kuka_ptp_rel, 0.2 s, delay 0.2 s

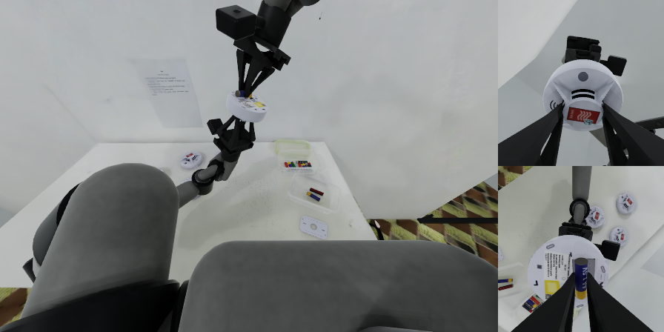R joints -112 37 -78 -91 43 -10 -76, 416 68 370, -11 42 -90, 62 74 26, 13. L joints -8 54 -35 -124 113 5 -83, 409 74 311, 1 -35 94, -69 68 26, 43. Torso joints 689. Base. Camera 64 58 494, 70 1 -72, 0 -100 -1

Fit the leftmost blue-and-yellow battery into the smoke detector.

R: PTP_REL {A1 0.26, A2 -0.03, A3 -0.03, A4 0.00, A5 -0.21, A6 0.00, A7 0.11}
R: GRIP(0.0)
L: GRIP(0.0)
